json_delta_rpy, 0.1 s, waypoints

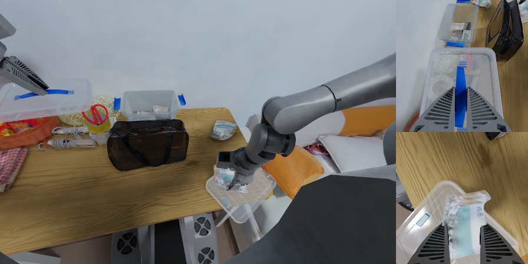R 133 -269 36, 16 -6 -98, 93 -32 18, 73. L 446 374 269, 12 -38 -92, -98 -19 -5, 23. Base. Head -15 49. Camera -115 9 633, 64 -24 -73, -21 -97 14

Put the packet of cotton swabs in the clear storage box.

{"right": {"position": {"x": 1.2, "y": 2.3, "z": 2.5}, "rotation": {"roll": -0.2, "pitch": 0.5, "yaw": -0.1}, "grip": 0.58}, "left": {"position": {"x": 0.2, "y": -0.1, "z": -0.2}, "rotation": {"roll": 0.1, "pitch": 0.3, "yaw": 0.1}, "grip": 0.16}, "head": {"pan": 0.0, "tilt": -0.3}}
